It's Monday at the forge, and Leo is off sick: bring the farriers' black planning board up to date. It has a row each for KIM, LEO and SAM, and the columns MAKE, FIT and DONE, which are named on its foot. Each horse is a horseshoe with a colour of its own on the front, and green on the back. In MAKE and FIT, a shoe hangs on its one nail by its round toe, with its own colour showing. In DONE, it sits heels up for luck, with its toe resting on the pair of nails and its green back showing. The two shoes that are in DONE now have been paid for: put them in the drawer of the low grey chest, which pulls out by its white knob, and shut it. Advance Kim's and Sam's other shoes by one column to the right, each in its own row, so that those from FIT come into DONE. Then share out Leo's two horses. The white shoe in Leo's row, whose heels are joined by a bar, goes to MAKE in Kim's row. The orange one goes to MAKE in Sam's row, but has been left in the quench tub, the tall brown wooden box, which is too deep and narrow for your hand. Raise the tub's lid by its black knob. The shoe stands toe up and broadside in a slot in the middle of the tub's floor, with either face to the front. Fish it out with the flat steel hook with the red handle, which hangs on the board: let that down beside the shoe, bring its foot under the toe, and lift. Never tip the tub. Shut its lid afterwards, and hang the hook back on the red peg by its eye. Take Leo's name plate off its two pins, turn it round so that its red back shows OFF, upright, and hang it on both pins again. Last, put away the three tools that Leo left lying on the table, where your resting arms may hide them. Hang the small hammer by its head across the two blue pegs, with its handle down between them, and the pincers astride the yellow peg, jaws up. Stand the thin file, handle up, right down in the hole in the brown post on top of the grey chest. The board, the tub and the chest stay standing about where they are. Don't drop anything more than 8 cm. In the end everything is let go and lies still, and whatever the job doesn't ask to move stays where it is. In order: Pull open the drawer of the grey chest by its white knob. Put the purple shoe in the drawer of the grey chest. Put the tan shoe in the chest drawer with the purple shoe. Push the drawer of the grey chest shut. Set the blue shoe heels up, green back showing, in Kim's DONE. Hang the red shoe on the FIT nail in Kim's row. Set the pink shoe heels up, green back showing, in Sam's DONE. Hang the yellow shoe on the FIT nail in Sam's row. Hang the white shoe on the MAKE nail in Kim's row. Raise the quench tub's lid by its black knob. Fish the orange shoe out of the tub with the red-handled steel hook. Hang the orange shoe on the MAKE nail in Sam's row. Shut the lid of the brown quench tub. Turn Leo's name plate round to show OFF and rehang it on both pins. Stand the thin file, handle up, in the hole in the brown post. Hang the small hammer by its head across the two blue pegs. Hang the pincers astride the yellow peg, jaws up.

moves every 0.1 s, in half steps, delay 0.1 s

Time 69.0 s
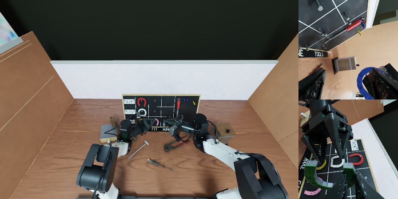C546 R516652355410511542511411545012 L502666363582512556526405482061

R507494610431560519490 L464464580549446567515
R511494606435562520490 L460460570547448572510
R515494599439566522490 L455458557543452576510
R519496595439568522490 L451458550536454580506
R526496585444572523490 L447454537530458583500
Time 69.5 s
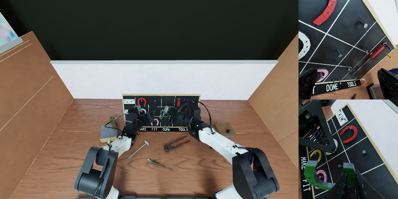C546 R517651372426526562537438569012 L496665377555525580566428478081

R529492579449574523490 L444450529528462583500
R536488569454578524490 L444446520523466582500
R540486562456582524490 L444448515518468582500
R547482552463586523490 L454456524515474571500
R551478545469588523490 L464464534512478559500
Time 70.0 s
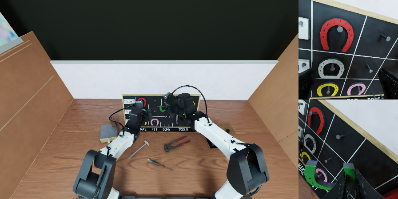C546 R522650384454546576574472562012 L486662383519537591596474491083

R557474533478588520490 L479480538507486538500
R558470526483588520490 L492510537500492523500
R553488529492578514490 L502520521497498511500
R544504538499566513490 L504510510497500506500
R533528538500544506490 L507498504
